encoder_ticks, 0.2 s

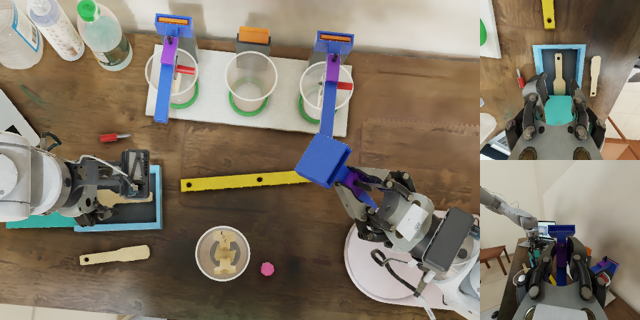R joints -76 -24 43 -109 -52 -23 -47, 339 -113 296, 39 85 35, 91 -42 0, 19. L joints 50 -24 -25 -112 46 -32 -43, 298 210 61, 7 -37 -93, -98 -18 0, 41. Camera 227 -1 1007, 16 2 -99, 14 -99 0
1188,1774,2534,808,1456,1787,1517,19,2619,1771,1766,770,2571,1689,1555,41

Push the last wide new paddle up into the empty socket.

1188,1774,2534,808,1456,1787,1517,0,2620,1768,1769,773,2573,1690,1555,43
